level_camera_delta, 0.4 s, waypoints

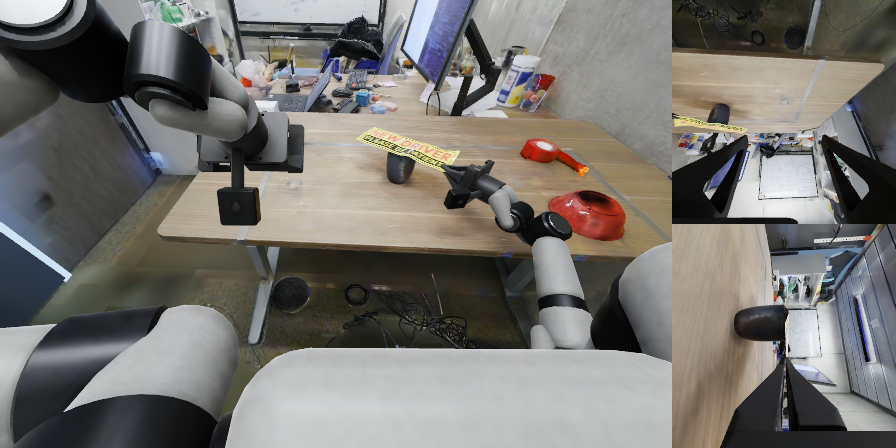R 277 365 544, -61 3 79, 1 -100 4, 1. L -111 225 340, -2 83 56, -100 -2 -1, 89. Camera 472, 0 72 69, 100 -1 0

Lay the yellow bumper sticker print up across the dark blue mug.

R499501500500500500540 L500500500500500500500
